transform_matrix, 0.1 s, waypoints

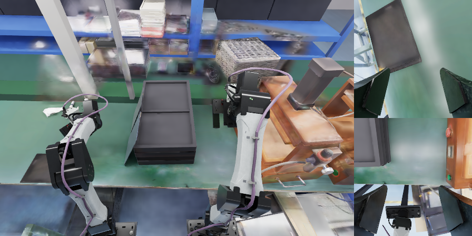R 292 -268 335, 56 -4 -83, -4 -100 2, 87. L 383 413 142, 15 82 -55, 89 -35 -28, 86. Camera -126 -49 865, 66 -3 -75, -4 -100 1
right matrix: 0.829 -0.036 0.558 0.292 -0.016 -0.999 -0.040 -0.268 0.559 0.025 -0.829 0.335; gripper: 0.087
left matrix: 0.420 0.895 0.150 0.383 0.453 -0.350 0.820 0.413 0.786 -0.277 -0.553 0.142; gripper: 0.086

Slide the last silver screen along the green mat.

right matrix: 0.827 -0.035 0.562 0.293 -0.015 -0.999 -0.040 -0.267 0.563 0.025 -0.826 0.336
left matrix: 0.307 0.950 0.051 0.377 0.442 -0.190 0.877 0.459 0.843 -0.246 -0.478 0.108; gripper: 0.087
